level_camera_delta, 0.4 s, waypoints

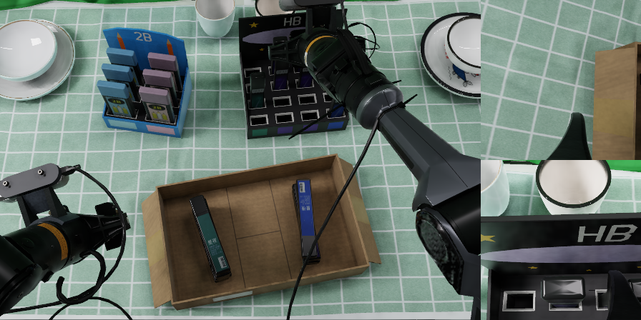R 103 728 522, -7 74 67, 99 1 10, 23. L -198 679 196, 15 89 43, 95 -25 20, 62. Camera 851, -1 92 39, 100 1 0

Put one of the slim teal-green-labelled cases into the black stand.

R501488494499501500509 L548494512489498493501
